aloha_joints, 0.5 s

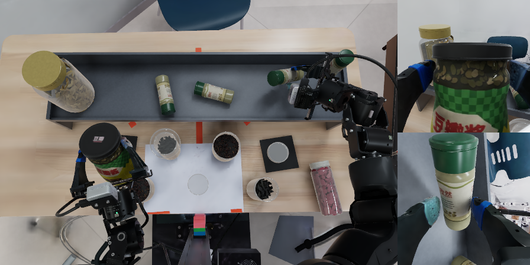R joints 44 47 -43 48 -30 33 36, 432 -246 179, 63 50 -59, 73 -11 67, 35. L joints 41 -10 8 122 -9 27 -22, 249 195 287, 96 24 15, 24 -97 1, 79. Camera 153 -7 848, 20 0 -98, -3 -100 -1
[0.724, -0.176, 0.145, 2.122, -0.155, 0.464, -0.390, 0.84, 0.776, 0.823, -0.752, 0.846, -0.519, 0.583, 0.631, 0.38]

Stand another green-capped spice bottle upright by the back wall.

[0.541, -0.143, 0.269, 2.073, -0.016, 0.474, -0.340, 0.69, 0.624, 0.887, -0.678, 0.981, -0.216, 0.501, 0.459, 0.21]
